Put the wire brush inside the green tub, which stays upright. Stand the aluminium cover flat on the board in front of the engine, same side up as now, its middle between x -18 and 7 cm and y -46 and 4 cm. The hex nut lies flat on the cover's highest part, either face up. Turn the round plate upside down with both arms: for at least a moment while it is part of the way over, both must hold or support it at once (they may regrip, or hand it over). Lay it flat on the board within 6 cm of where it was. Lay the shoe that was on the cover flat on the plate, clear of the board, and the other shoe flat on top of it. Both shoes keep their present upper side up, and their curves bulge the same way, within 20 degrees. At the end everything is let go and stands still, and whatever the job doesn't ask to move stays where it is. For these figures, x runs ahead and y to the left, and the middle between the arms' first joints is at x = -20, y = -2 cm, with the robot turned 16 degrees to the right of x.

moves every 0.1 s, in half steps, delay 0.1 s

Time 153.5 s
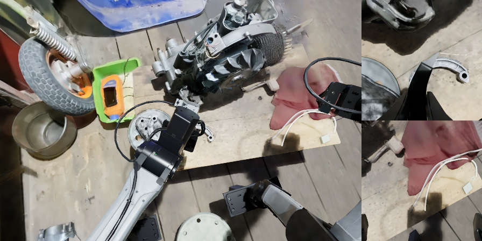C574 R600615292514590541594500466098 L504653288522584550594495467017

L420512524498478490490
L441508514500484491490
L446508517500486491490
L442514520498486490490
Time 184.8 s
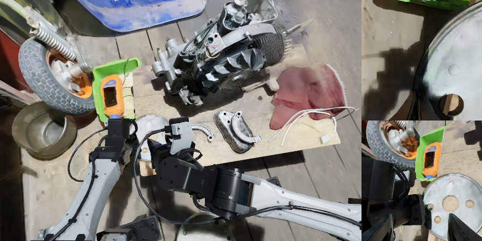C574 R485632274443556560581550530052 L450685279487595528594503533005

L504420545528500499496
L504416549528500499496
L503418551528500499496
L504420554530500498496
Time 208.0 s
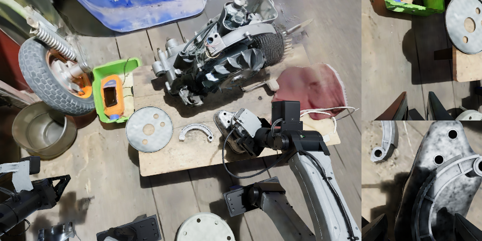C574 R553667283468591525565502576062 L418647249527583549592462513020

R499518502
R498518499
R498516499
R498514499
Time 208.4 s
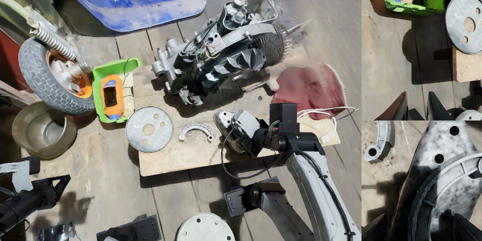C574 R553670283468591526565501576062 L418647249527583549592462513020

R498508499
R499504497
hold
hold
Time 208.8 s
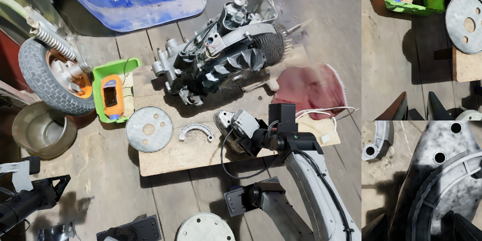C574 R553671283468591526565501576062 L418647249527583549592462513020

R498502499499500497494
R498502499499500497494
R501502498499502497488
R501502498499502497488
R503502499499500497488
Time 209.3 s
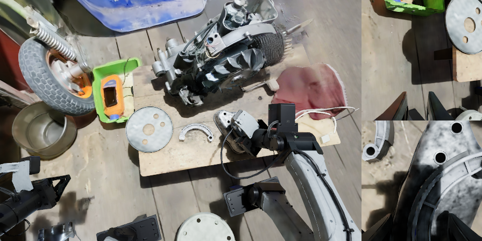C574 R553672283468591525565501576049 L418647249527583549592462513020

R502500501501500498488
R502500501501500498488
R500500500500500500488
R500500500500500500488
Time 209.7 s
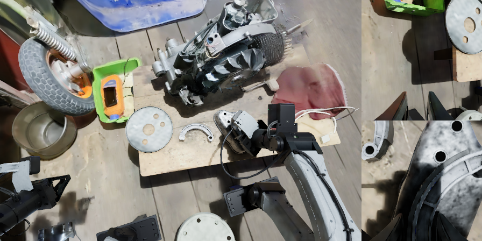C574 R553672283469592525565501576032 L418647249527583549592462513020

R500500500500500500488
R500500500500500500488
R500500500500500500494
R500500500500500500494
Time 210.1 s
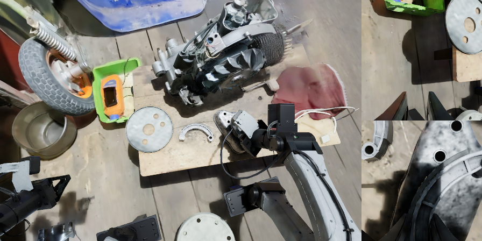C574 R553672283469592525565501576022 L418647249527583549592462513020

R499490502500500500494
R499480502500500500504
R499458506
R498438512
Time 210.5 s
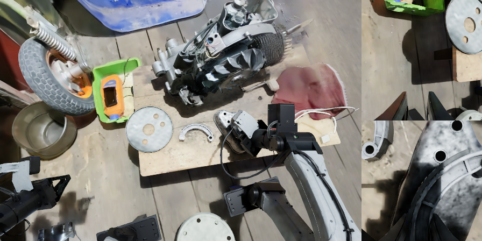C574 R553671282469592524565502576022 L418647249527583549592462513020

R498434521509500500500
R498440526511500501500
R498458517508500502500
R497468514506500501500
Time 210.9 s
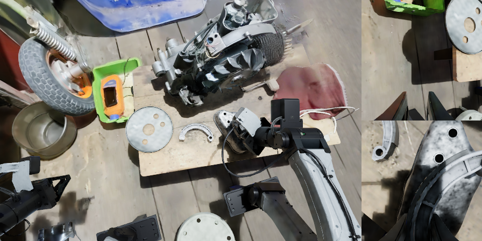C574 R553665283470592523565503576022 L418647249527583549592462513020

R498474512506500501500
R497476514506500501500
R499476515506500501500
R499476515508500502500
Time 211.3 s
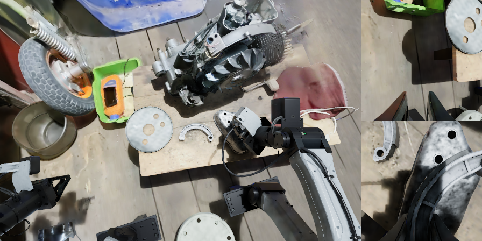C574 R553664283470592523565503576022 L418647249527583549592462513020

R499482511506500501500
R498490504
R498492504
R499494502
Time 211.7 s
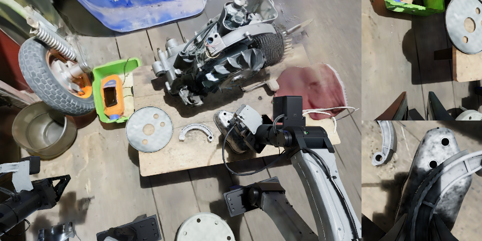C574 R553662284470592525566501576022 L418647249527583549592462513020

hold
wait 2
R487500500502504501500
R474502498499508502500
R450508496499520502500
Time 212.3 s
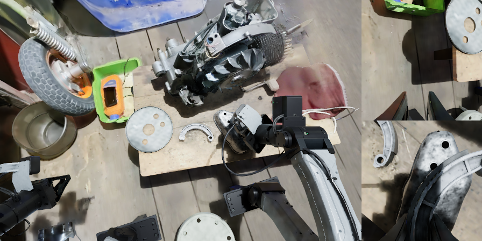C574 R551661284469591526565501576022 L418647249527583549592462513020

R435516495497532501500
R444522491494536499500
R451532486489546499500
R448534491491550495500
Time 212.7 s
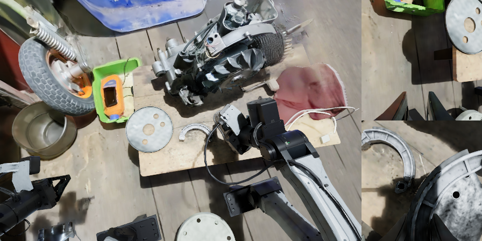C574 R538660284468590530569500572022 L418647249527583549592462513020

R444536491491552495500
R446538495492556494500
R446534499495560493500
R444526507498558495500
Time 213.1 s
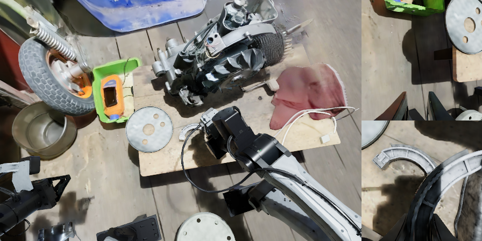C574 R525664281473591530579504561022 L418647249527583549592462513020

R440514516504558497500
R434508522507558499500
R435508520508554497500
R435508525508554497500
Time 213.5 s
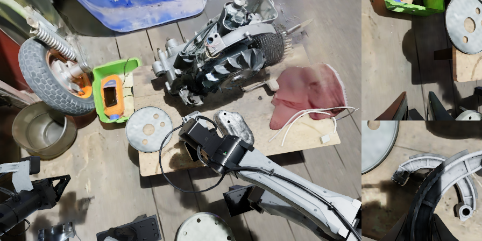C574 R512667279481593532590504543022 L418647249527583549592462513020

R433508528508554497500
R438508528509550496500
R437510530509550496500
R435510534511548497500
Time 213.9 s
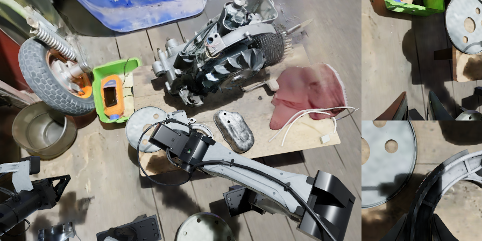C574 R498668281489593534597503523022 L418647249527583549592462513020

R436510537511546497500
R439510540511546497500
R438510542511546497500
R437510544512542495500
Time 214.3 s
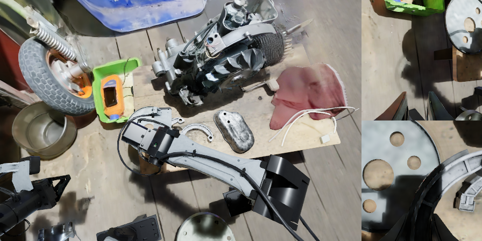C574 R487668284496594535600503505022 L418647249527583549592462513020

R435514543512542495500
R432516544512542495500
R435518543511540497500
R452536536511534497500
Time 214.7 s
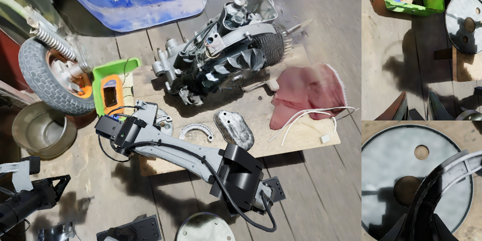C574 R472669289505594534598502483022 L418647249527583549592462513020

R469548529512526495500
R486556522511520492500
R493552519511514492500
R501538516510510489500
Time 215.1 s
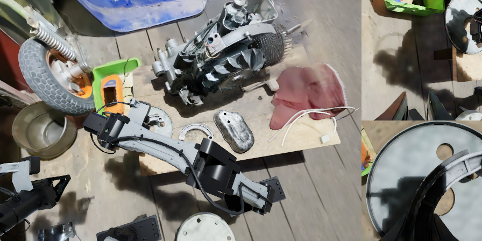C574 R464675292507594534595503470022 L418647249527583549592462513020

R506532514512506490500
R509530514511504492500
R514534512510502489500
R520540510509502487500
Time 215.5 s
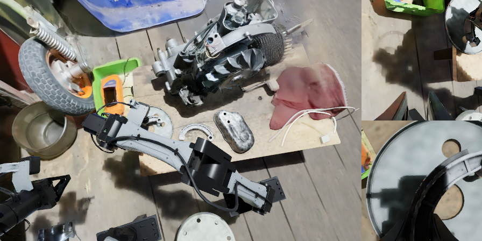C574 R463677293507594534594505467022 L418647249527583549592462513020

R522538509507500486500
R520536510507500486500
R516532513507500486500
R510532514507500486500
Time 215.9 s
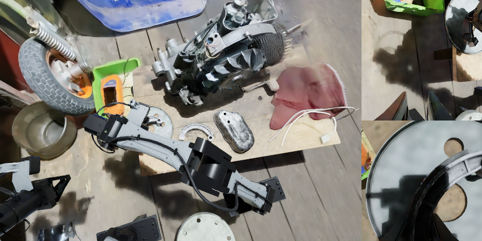C574 R462679293507594535594505467022 L418647249527583549592462513020

R507528517509500487500
R508522515509500487540
R510516514510500489540
R513518514508500489520
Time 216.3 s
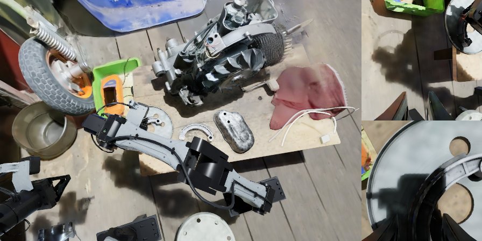C574 R461680293507593535594505467051 L418647249527583549592462513020

R517522511507500486500
R518522509506500488500
R513522509506500489500
R512516504503500490500
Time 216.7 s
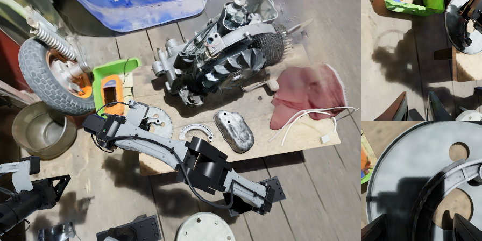C574 R462680295509592537594504467061 L418647249527583549592462513020

R511514501501500494500
R504508500
hold
hold
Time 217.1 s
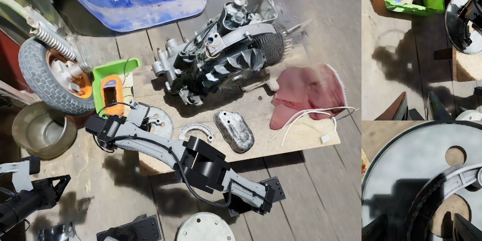C574 R463682295512592538594501467061 L418647249527583549592462513020

hold
hold
R498496499
R497496501
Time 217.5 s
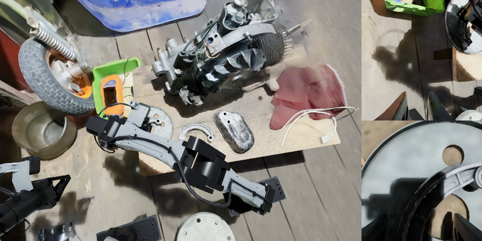C574 R464683295513592538594500467061 L418647249527583549592462513020

R496494500
R497496501
R497496501
R498496499
R498496499
R498496499
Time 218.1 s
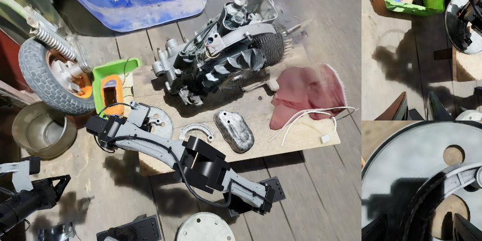C574 R464683295513592538594500467061 L418647249527583549592462513020

R492486503
R485476508
R483442507
R488422505
R524426497500496500500
R551432493500494500500
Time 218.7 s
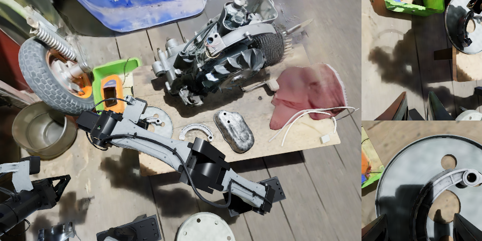C574 R463672295512592538594501467061 L418647249527583549592462513020

R581452488499490497500
R580454490503488504500
R587466493501488503500
R591480493500488500500
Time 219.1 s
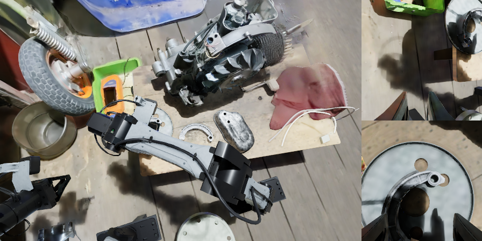C574 R472666292511591539596501471061 L418647249527583549592462513020

R592488492499488497500
R589488490499488497500
R587486489498488499500
R586486491500488500500
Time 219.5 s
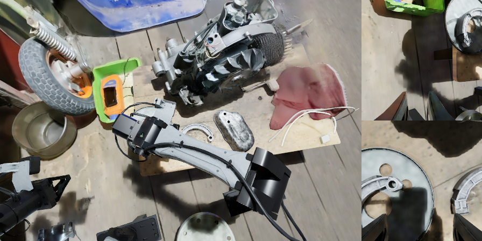C574 R489664289509591540597501477061 L418647249527583549592462513020

R587488489498486499500
R587490489498486499500
R585492488498486499500
R584492490498486499500
